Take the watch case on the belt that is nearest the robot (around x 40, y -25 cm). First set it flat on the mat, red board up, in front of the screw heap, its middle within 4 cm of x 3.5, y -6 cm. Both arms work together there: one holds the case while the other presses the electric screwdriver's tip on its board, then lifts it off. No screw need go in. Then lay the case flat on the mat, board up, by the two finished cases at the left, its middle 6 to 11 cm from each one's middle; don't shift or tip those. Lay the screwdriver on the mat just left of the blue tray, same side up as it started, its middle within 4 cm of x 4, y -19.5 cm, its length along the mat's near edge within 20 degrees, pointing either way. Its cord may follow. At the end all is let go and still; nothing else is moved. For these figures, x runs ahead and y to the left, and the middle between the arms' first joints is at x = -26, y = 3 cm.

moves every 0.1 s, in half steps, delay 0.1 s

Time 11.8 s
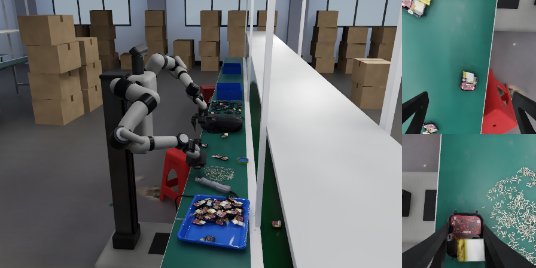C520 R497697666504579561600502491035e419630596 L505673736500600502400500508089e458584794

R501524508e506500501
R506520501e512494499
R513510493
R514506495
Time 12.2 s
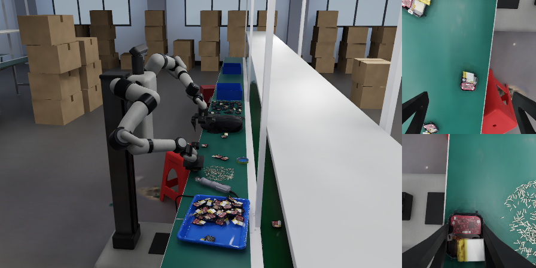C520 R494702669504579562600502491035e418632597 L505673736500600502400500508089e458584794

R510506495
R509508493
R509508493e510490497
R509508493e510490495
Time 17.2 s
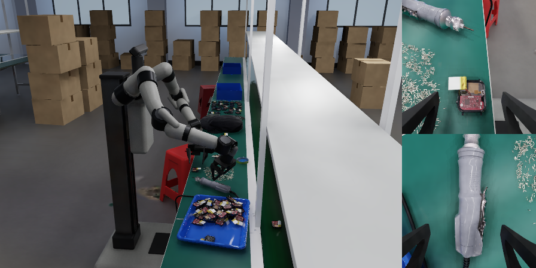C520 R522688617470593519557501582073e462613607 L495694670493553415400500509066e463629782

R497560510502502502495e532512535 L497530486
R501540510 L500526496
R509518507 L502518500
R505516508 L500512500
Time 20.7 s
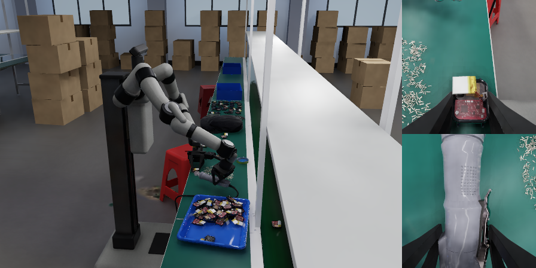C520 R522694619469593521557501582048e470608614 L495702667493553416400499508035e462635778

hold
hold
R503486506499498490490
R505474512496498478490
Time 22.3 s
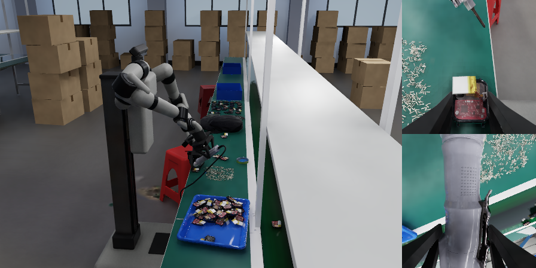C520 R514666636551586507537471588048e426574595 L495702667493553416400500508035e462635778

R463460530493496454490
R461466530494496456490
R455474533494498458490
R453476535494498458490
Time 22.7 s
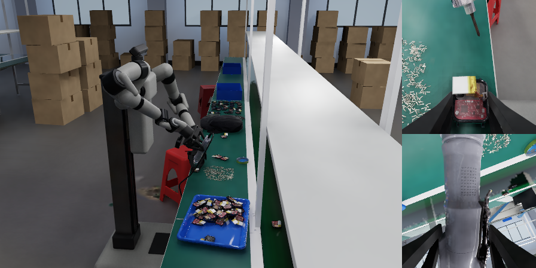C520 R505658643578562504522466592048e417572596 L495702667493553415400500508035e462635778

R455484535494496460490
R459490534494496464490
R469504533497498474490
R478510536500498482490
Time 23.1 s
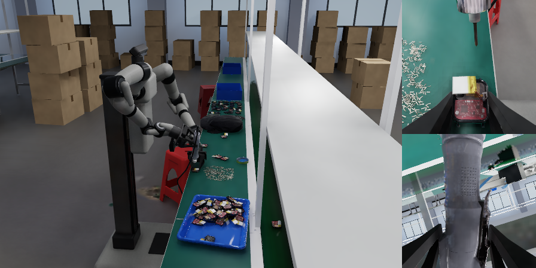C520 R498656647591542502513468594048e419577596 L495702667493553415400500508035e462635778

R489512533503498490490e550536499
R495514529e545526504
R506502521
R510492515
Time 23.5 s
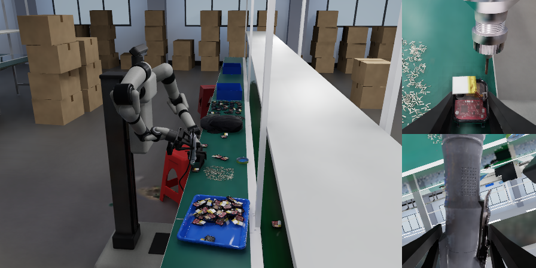C520 R495660652592538503511468594048e426583595 L495702667493553415400500508035e462635778

R505492510
R502494504
R502494504
R502494504
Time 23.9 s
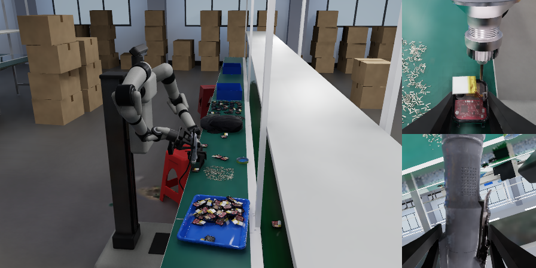C520 R496660653593537503510468594048e428584595 L495702667493553415400500508035e462635778

R502494504
R502494504
R500496504
R500496504
R500496502
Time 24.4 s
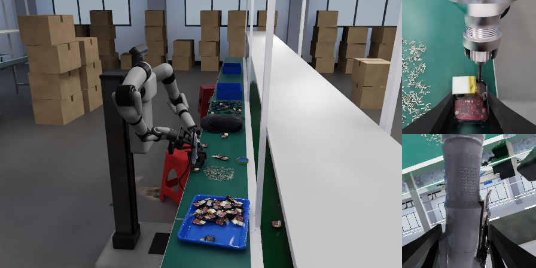C520 R496659653593537503510467594048e428585595 L495702667493553415400500508035e462635778

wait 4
R503506506
R505512512
R505520514
R503522512
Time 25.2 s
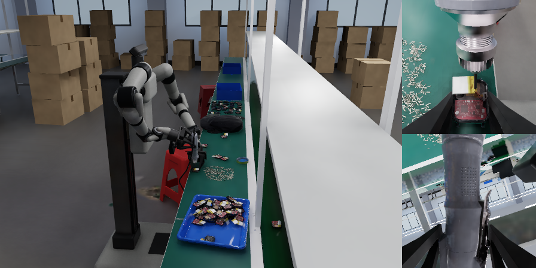C520 R497660655593536503510466594048e430587595 L495702667493553415400500508035e462635778

R501520508
R501516508
R499514506
R496514504
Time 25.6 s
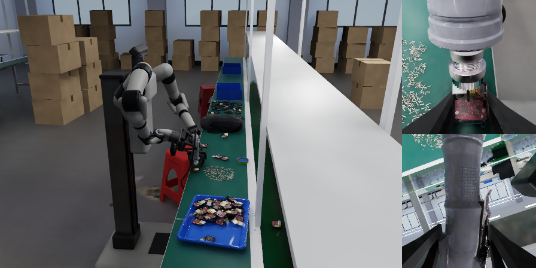C520 R498663657593536503510466593048e434591596 L495702667493553415400500508035e462635778

R498512502
R498512502
R498510502
R498508500
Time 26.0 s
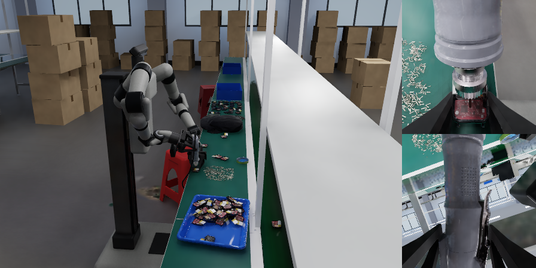C520 R498665657593536503510466593048e436592596 L495702667493553415400500508035e462635778

R498506500
R498506498
R496504498
R496504498
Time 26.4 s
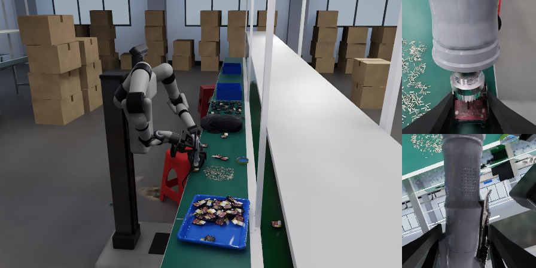C520 R498665657593535503510466593048e437592597 L495702667493553415400500508035e462635778

R498504498
hold
R498504498
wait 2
R500502500
R500506502
R500506502
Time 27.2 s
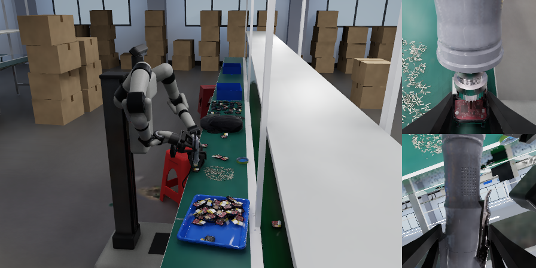C520 R498665657593536503510466594048e438592597 L495702667493553415400500508035e462635778

R498508502
R496508502
R496506502
R496506502
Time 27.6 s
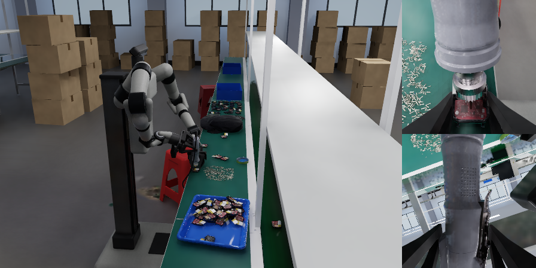C520 R498665657594535503510466593048e439593597 L495702667493553415400500508035e462635778

R496508502
R494508501
R496506502
R496506502
R496504502
R498502502
R498502500
R498488496
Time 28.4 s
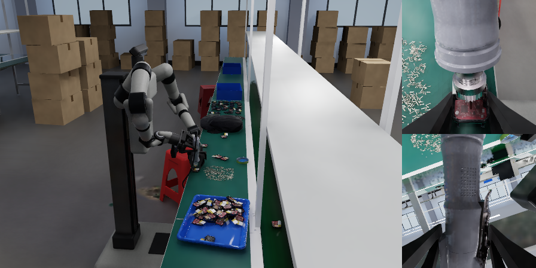C520 R498665657594535503510466593048e439592597 L495702667493553415400500508035e462635778

R499476490
R504468481505504506490
R517460472509510507490
R529468465513516511490
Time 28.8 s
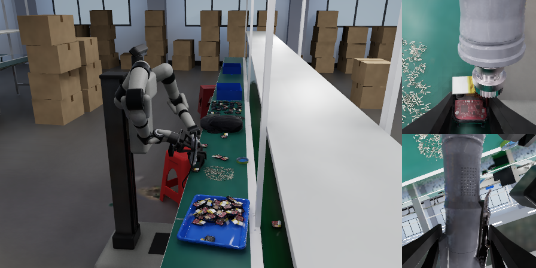C520 R496665656591542503513465593049e436588597 L495702667493553415400500508035e462635778

R531482465518518516490e453468491
R536492460522520518490e455476490 L503480510
R528500459524522520490 L504460518
R522512458522522524490 L512446539500496500490
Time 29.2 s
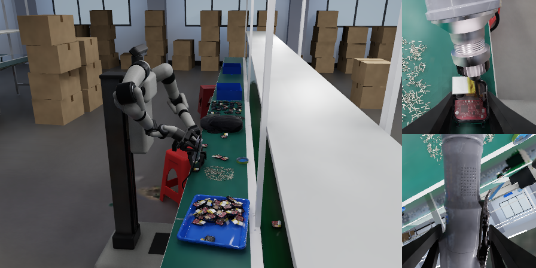C520 R502665648582557497534455582048e428581595 L495701669493554416400499507035e462632780

R524508463522522524490 L521432548498494498490
R525506465522522522490 L527450572500488498490
R520516454520524524490 L535462587498484496490
R514520454522524524490 L536476599498482496490
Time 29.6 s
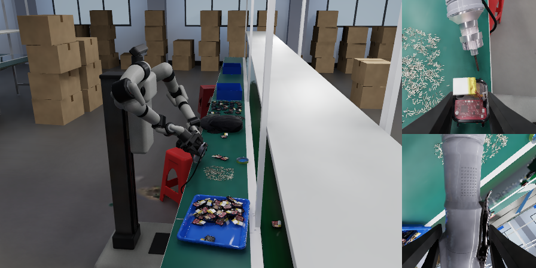C520 R505668644570571497553451569048e426579595 L497693680497554416400498502035e460623788

R514520462522522522490 L532486603498480498490
R513518467522520522490 L532488603498478498490
R511520465522520522490e508486503 L530490603498478500490
R506522463520522524490e508490503 L531492605498478500490
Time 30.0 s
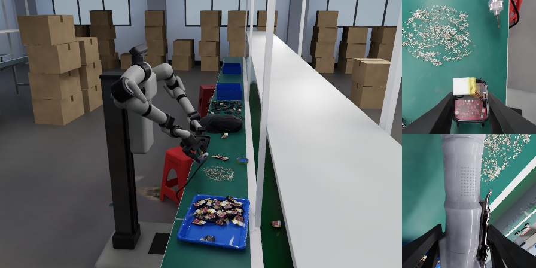C520 R505676636551586502575454547048e426578594 L504691704511554416401499487035e454610796

R515516466518520522490 L535492607500478498490
R514514480522518520490 L535492607500476498490
R500526478522522524490 L535490605498476498490
R492530477523522526490 L535492605498478498490
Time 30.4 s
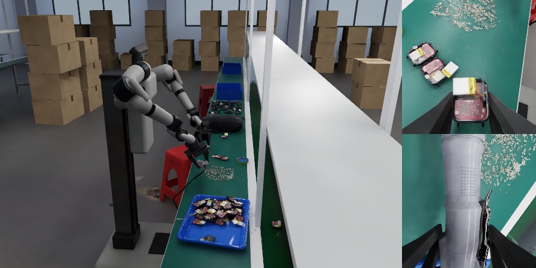C520 R505681632538592508587462531048e428578594 L510691724522554419404499473035e450602800

R492528481523520526490 L533492605500480500490
R492526483522522524490 L532490601498480500490
R493524487522522524490 L532488599498480498490
R487524491523520526490 L530492600498480498490
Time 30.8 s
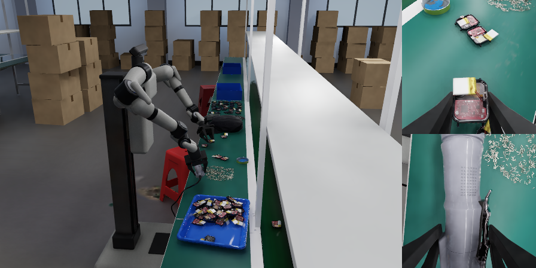C520 R500689628518596521598480508048e430582594 L518691749537555425410500456035e448597801

R485524493525520526490 L528492598498480498490
R489522493520518522490 L526498582498484498490
R489522495518516518490 L523504566498488498490
R496522500513510511490 L516512541496494498490
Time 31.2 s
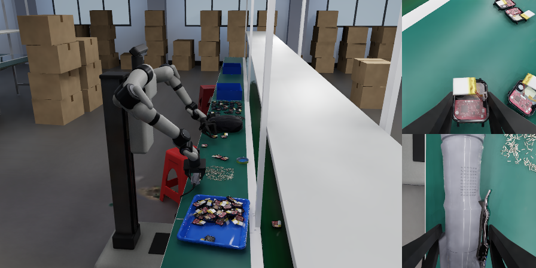C520 R496695627506595532600496494048e432585593 L522693768545556431416500445035e448597802

R500520502509506505490 L512518521494498499490
R504516500 L510520501494500499490
R510512499 L508518497
R514506497 L507510489
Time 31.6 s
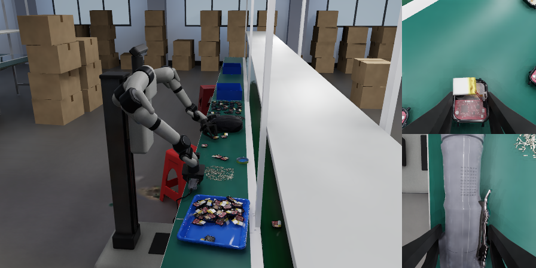C520 R494701627502593537599502490048e434589593 L523698775547556432418500443035e448602801

R514500499 L507506489
R514496499 L505502487
R516496496 L505500487
R516496496 L505498489
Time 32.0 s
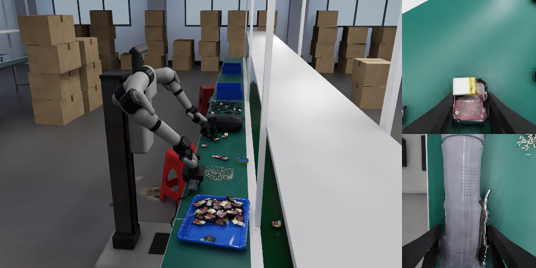C520 R494702628501593537599502490048e435590593 L524701775548555432418499442035e449605801

R516496496 L507498489
R518494496 L505498489
R518494496 L505498487
R516496496 L505498487
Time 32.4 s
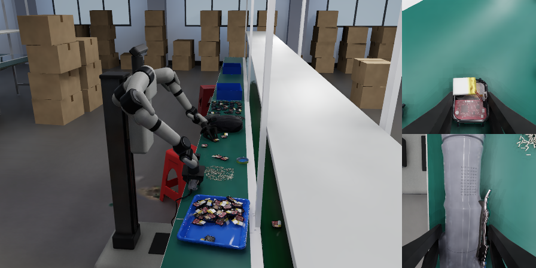C520 R494702628501593537599502490048e435590593 L524702775548555431418500443035e449607801

R518496496 L503500488
R518496496 L503500488
R518494496 L503500488
R518496496 L503498488
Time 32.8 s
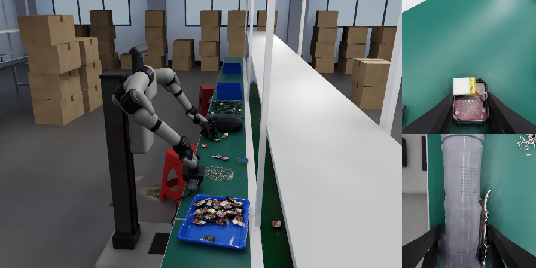C520 R494702628501593537600502490048e435590593 L524702775548555431418500443035e449607800

R516496496 L501500488
R516496496 L501500488
R518494496 L501500488
R518496496 L501498488
R518496496 L501498488
R518494496 L503498490
R516494496 L501498494
R518496496 L500498496
R518496496
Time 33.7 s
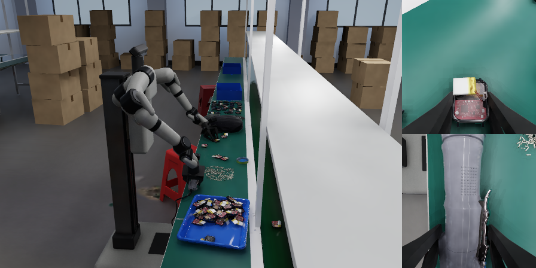C520 R494702628501593537600502490048e435590593 L525702774548554431418500443035e449607800

R516496496
R516494496
R518494496
R518496496 L500494498
R518496496 L498490496
R516496496 L495490492
R518494496 L496492498
R518496496 L500496498
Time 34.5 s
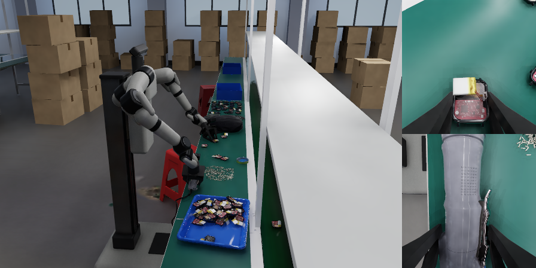C520 R494702628501593537600502490048e435590593 L522702771546554429417498444035e448607801

R516496496 L502498498
R516496496 L502500502
R518494496 L502504502
R518496496 L504502504
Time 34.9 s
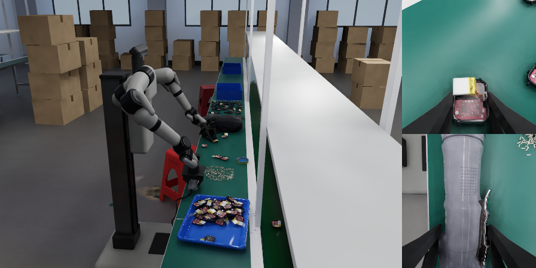C520 R494702628501593537600502490048e435590593 L522702771546554430417499444036e448606801

R516496496 L506500503
R516496496 L504500502
R518494496
R518494496
R516496496
R516496496
R518496496
R516496496
R516496496
R518496496
R518496496
R518494496
R518494496
R516496496
R516496496 L502500502
R518496496 L502500504
R518494496 L504500504
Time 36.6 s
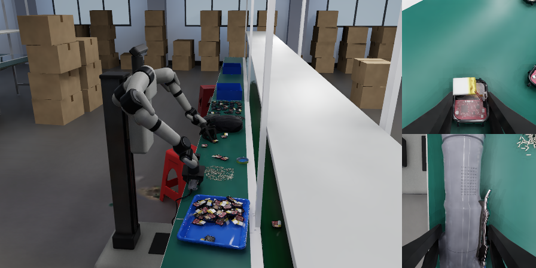C520 R494702628501593537600502490048e435590593 L522702771547553430417499444035e448607801

R516496496 L503502506
R518496496 L503502506
R518494496 L501502506
R516494496 L500502504
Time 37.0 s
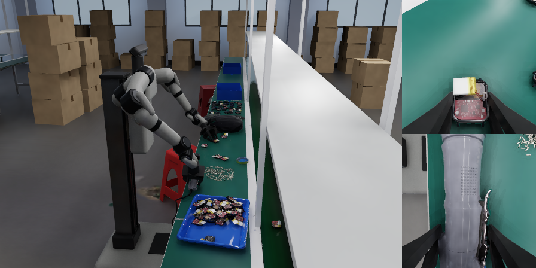C520 R494702628501593537600502490048e435590593 L524702771548553430417500444035e449607800

R516496496 L501502506
R518496496 L498502504
R516496496 L498502504
R516496496 L496502504
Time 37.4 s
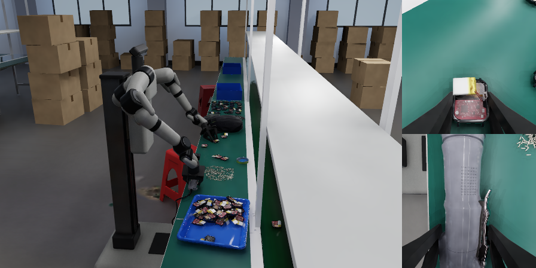C520 R494702628501593537600502490048e435590593 L524702772547553430417500444036e449608800

R516496496 L496502504
R516496496 L496502504
R518496496 L498504504
R516496496 L498504502
R516494496 L498502502
R518494496 L496502502
R518496496 L496502500
R518496496
R516494496
R518494496
R508498499500500498520 L500502498500500500518
R500500500500500500520 L500500498500500500518
R500484500500500500517 L498484502500500500513
R501466492 L497466506
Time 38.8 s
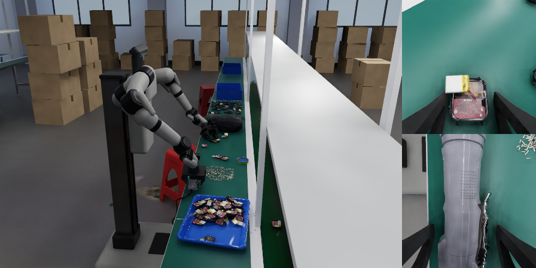C520 R494701629501592538600502491066e434589593 L523702772546554430417499444051e448605801

R503440488500500498505 L493440515500500498511
R504420478498502498505 L500418518500500496510
R502416476496502500508 L502408522499500494518
R500420478498502500507 L498410520499502492514
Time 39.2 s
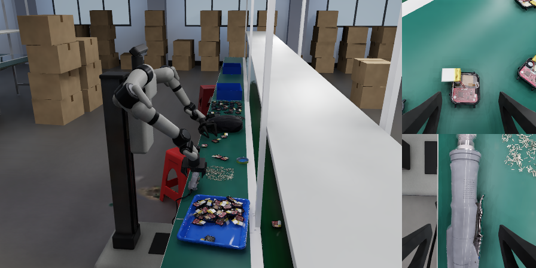C520 R495690629501592539600502492071e431583593 L520694776547556431418498443064e447597802

R500442478498502498507 L495434513499504494513
R500460480 L498452504498504496507
R497478488 L502470496
R499488494 L503480488
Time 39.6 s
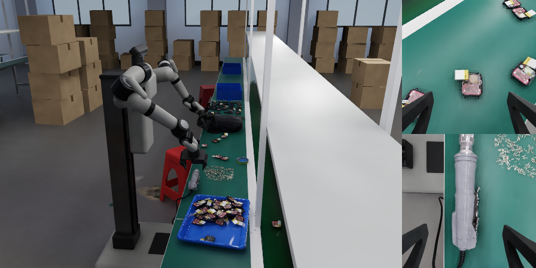C520 R495680626502593538600501491079e426576594 L519684781547556432418499442079e445588802

R499494492 L505486487
R497496494 L507486487
R499496494 L507486487
R499496494 L507486489
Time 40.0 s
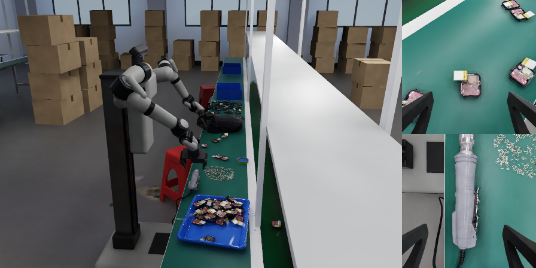C520 R495680626502593538600501491079e426576594 L519683781547556432418499443079e445587802

R499496494 L505488491
R500496496 L501494494
L502496496
hold
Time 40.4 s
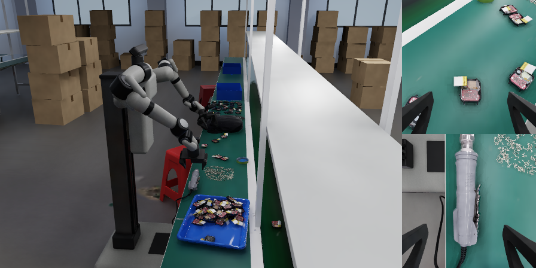C520 R494680625502593537600502491079e426576594 L519682779547554431418500443079e445587802

hold
hold
hold
hold
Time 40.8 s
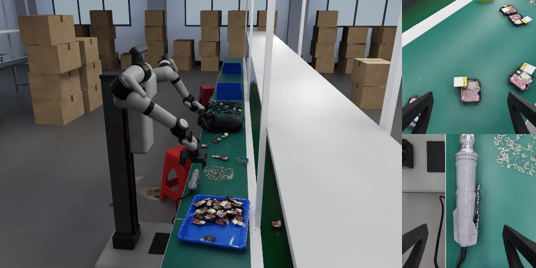C520 R494680625502593538600502491079e426575594 L519682779547554430417500444079e445587802

hold
hold
hold
hold
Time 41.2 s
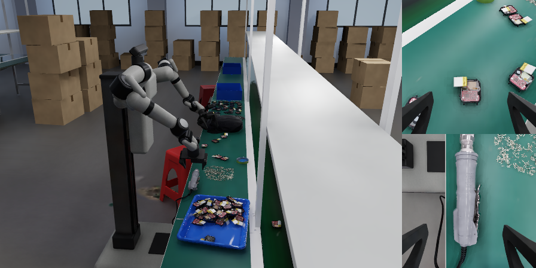C520 R494679625502593537600502491079e426575594 L519682779547554430417500444079e445587802

hold
hold
hold
hold
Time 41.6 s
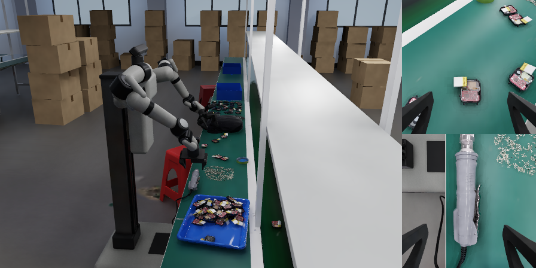C520 R494679625502593537600502491079e426575594 L519682779547554430417500444079e445587802

done
